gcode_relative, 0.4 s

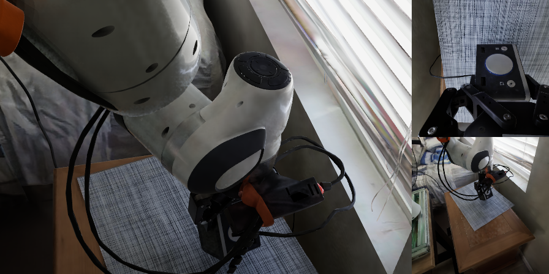R 470 15 94, -5 17 -98, -98 -19 2, 77. Camera 299 -505 788, 18 71 -69, 97 -25 0

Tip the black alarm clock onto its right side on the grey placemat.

G91 G1 X0.0 Y-4.4 Z-9.3 A14.6 B3.0 C1.9 S36.6
